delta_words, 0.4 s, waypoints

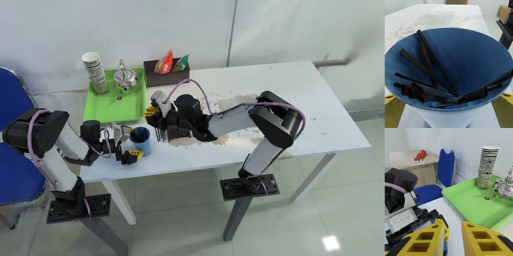R -157 657 585, -91 16 39, 39 0 92, 18. L -210 795 544, 92 27 30, 31 -2 -95, 93. Camera 851, 0 79 62, 100 -1 0

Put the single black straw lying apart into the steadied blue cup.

R right 49 up 31 away 30 tipnear 1 ccw 2 tipright 2 close 1 L left 43 up 19 near 13 tipnear 1 ccw 1 tipleft 1 open 1
